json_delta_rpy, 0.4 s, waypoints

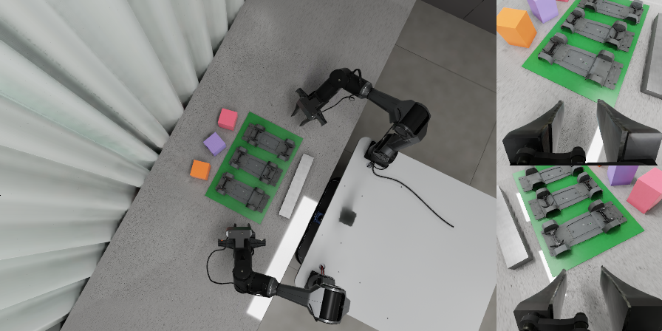R 352 -220 86, 31 60 -74, 89 -46 0, 40. L 360 222 90, 31 -59 -74, -90 -44 -3, 40. Camera 364 188 1327, 6 -14 -99, -89 -45 1

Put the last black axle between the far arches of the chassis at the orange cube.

{"right": {"position": {"x": 0.0, "y": -0.1, "z": -0.1}, "rotation": {"roll": 0.0, "pitch": 0.1, "yaw": 0.1}, "grip": 0.41}, "left": {"position": {"x": 0.0, "y": 0.0, "z": -2.2}, "rotation": {"roll": -0.1, "pitch": 0.5, "yaw": 0.1}}}
